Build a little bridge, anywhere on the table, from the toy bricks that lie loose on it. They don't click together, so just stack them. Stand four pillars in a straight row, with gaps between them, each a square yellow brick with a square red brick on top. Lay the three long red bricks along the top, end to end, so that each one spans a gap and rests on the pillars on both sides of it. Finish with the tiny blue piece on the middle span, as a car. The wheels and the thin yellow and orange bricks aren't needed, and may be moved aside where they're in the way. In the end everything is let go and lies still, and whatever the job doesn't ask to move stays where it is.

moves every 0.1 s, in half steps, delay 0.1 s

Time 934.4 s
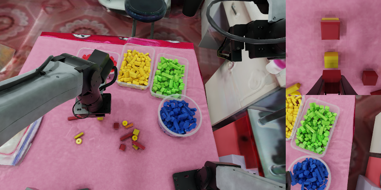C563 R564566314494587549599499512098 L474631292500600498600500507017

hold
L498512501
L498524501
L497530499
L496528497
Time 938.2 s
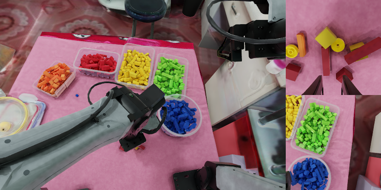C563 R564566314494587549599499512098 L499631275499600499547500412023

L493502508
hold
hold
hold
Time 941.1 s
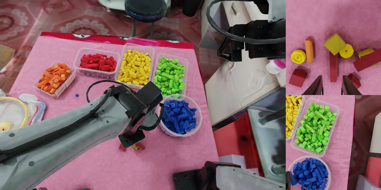C563 R564566314494587549599499512098 L500633278502600502548501412023

L485534487494500505500
L485530487494500505500
L485526487494500505500
L487522486494500505500
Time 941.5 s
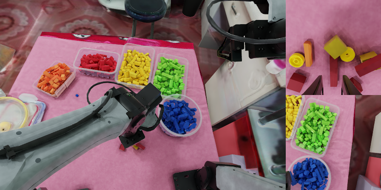C563 R564566314494587549599499512098 L500635278502600502548501412023

L488522488494500505500
L488522488494500505500
L488522488494500505500
L488522488494500505500
L488522488494500505500
L488518490495500504500
L493510495
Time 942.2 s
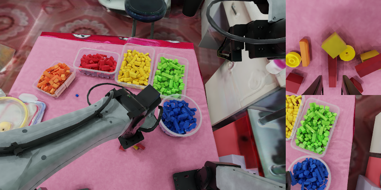C563 R564566314494587549599499512098 L499636277500600500548500412023

L496504497
hold
hold
L498508501
L498516501
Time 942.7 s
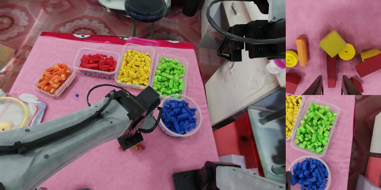C563 R564566314494587549599499512098 L498637276499600499548500412023

L497522499
L496524497
L496518497
L496512497
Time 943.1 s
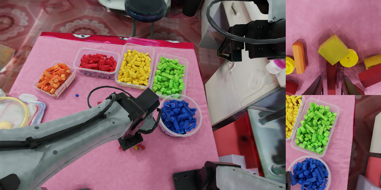C563 R564566314494587549599499512098 L498640276500600500548500412023

L497506499
L497504499
hold
hold
L501496502500500500484
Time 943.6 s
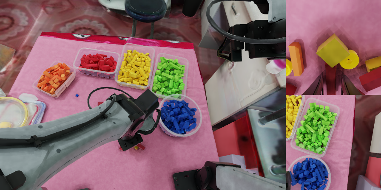C563 R564566314494587549599499512098 L498641276499600499548500412023

L502492504500500500485
L511474513505500496495
L520458523509500491500
L520444523509500491500
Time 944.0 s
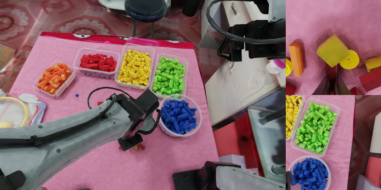C563 R564566314494587549599499512098 L498641276499600499548500412009

L520434523511500490500
L493394528510480493500
L470358535510460497500
L458374560514432493500
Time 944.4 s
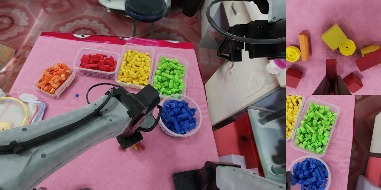C563 R564566314494587549599499512098 L496633276497600497551499414009

L455412577519414489500
L439462585512398492500
L434486588508390494500
L434488588508390494500
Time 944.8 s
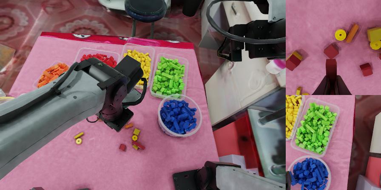C563 R564566314494587549599499512098 L487622287501600501583500444009

L436490583506392495500
L447480566507408496500
L457474552505422497500
L475482545508448498500
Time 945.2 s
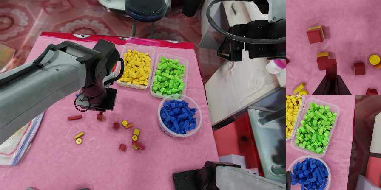C563 R564566314494587549599499512098 L477623296501600501600499492009

L487492546510468497500
L493516517500488500500
L492530497494500501500
L493522490492502502500
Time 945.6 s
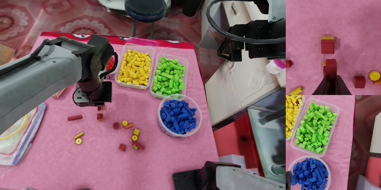C563 R564566314494587549599499512098 L474625300501600502600499508009

L495514489494502501500
L496504497
L496500497
L496500497
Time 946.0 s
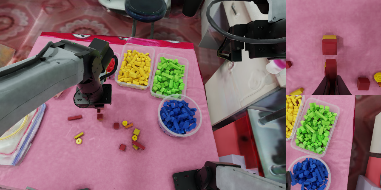C563 R564566314494587549599499512098 L474627299500600499600500507009

L496500497
L496500497
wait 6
L498510501
L498522501
L498526501
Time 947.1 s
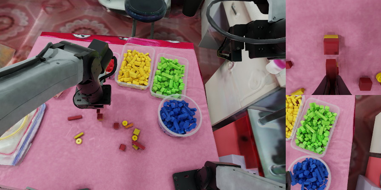C563 R564566314494587549599499512098 L473628298500600499600500507009

L500526500
L500524500
L500524500
L500518500
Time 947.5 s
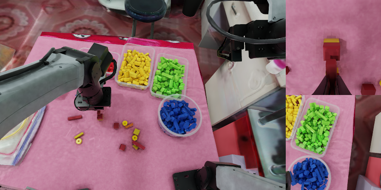C563 R564566314494587549599499512098 L473631299500600500600500507009

L500514500
L500510500
L500510500
L500508500
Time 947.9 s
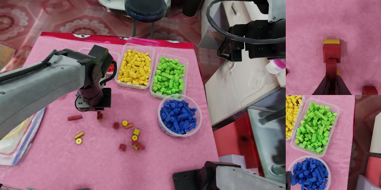C563 R564566314494587549599499512098 L473633298500600500600500507009

L501508502
L501508502
L501508502
L501506502
L501506502
L501506502
L501506502
L501506502
L501506502
hold
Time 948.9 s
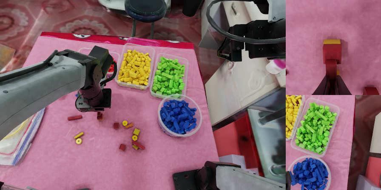C563 R564566314494587549599499512098 L473633298500600499600500507009

hold
hold
L504496503500500500519
L508492503502500499519
L540416487511508495519
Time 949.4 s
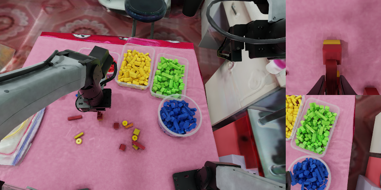C563 R564566314494587549599499512098 L473634298500600499600500507021

L571340472520518490509
L608354461534530488500
L630406461548538485500
L633466435539538490500
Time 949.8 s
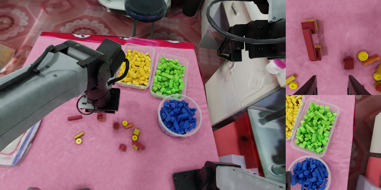C563 R564566314494587549599499512098 L484618293504600507600497493035

L622496416530536499500
L597538430526528503500
L577574449524522504500
L529574468512508510500
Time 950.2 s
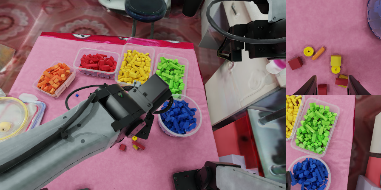C563 R564566314494587549599499512098 L507621282513597522594495467035

L499558480503500514500
L485532501499496507500
L483520511497498504500
L486512507
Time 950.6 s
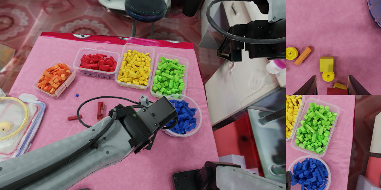C563 R564566314494587549599499512098 L508631279509597523593499464035

L490506503
hold
hold
hold
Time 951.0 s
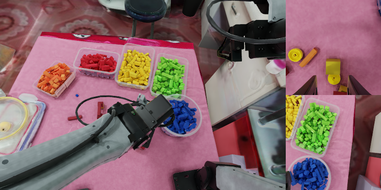C563 R564566314494587549599499512098 L507632280508597522594500465035

L502514499499504498500
L503526501
L500536500498504501500
L499540498
L499532498
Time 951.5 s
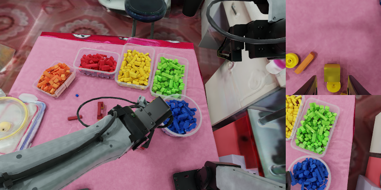C563 R564566314494587549599499512098 L507636280509597522593500463035

L499526498
L499518498
L499514498
L499508498
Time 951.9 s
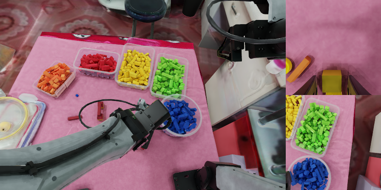C563 R564566314494587549599499512098 L507641280508597522593500463035

hold
hold
hold
L501496502502500499477
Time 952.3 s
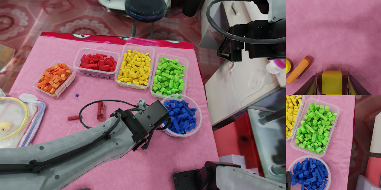C563 R564566314494587549599499512098 L507641280508597522593500463035

L504490503502500499477
L512470512506500495489
L523450520508500489495
L522438518508500489495
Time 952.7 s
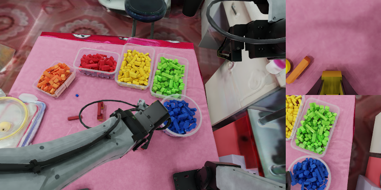C563 R564566314494587549599499512098 L507641280508597522593500463017

L522426518510500488495
L469416510508482494505
L416414501506464499500
L376430507509446496500
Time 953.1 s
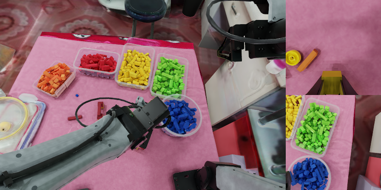C563 R564566314494587549599499512098 L504635279507598521594500466017

L353460509510434493500
L359496511509436496500
L382510513511444495500
L431524505504464498500
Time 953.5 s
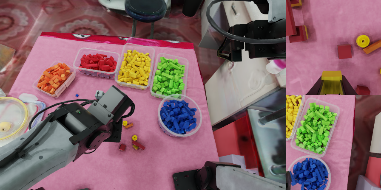C563 R564566314494587549599499512098 L482630280503597525600497498017

L465530497496480502500
L485526496495496504500
L488522497496504506500
L493510499498504505500
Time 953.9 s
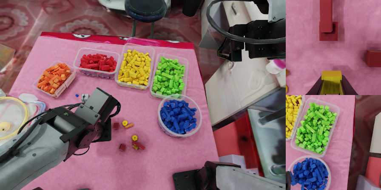C563 R564566314494587549599499512098 L475635280500597523600498508018

L496502502
hold
L499496503
L499496503
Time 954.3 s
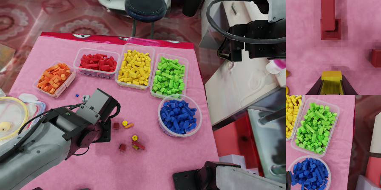C563 R564566314494587549599499512098 L475636279499598522600500506018

L499496503
L499496503
L499496503
L499496503
L499496503
L499496503
L499496503
L499496503
L499496503
L499496503
L499496503
L501496502
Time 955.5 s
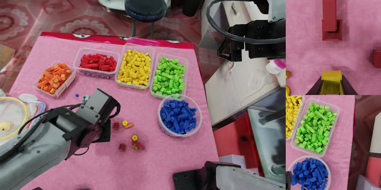C563 R564566314494587549599499512098 L474636280498597522600500506018

L501496502
L501496502
L501496502
L501496502
L501496502
L501496502
L503496501
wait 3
L501504502
L499510503
L499516503
L498520501
L495524494
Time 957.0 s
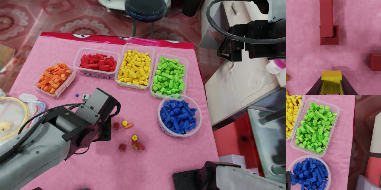C563 R564566314494587549599499512098 L475636281500597525600499506018

L493528490495500503500
L493524490495500503500
L493522490495500503500
L494518492494500501500
